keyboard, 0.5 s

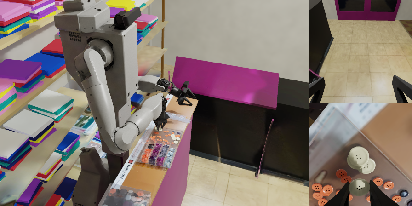R 34 1258 1560, -1 100 0, 89 1 45, 26. L 247 1151 1707, 87 36 -33, -35 -1 -94, 89. Camera 1294, 0 56 83, 100 0 0

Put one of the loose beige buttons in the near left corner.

R> a38 f1 w21 q10 l1 x11
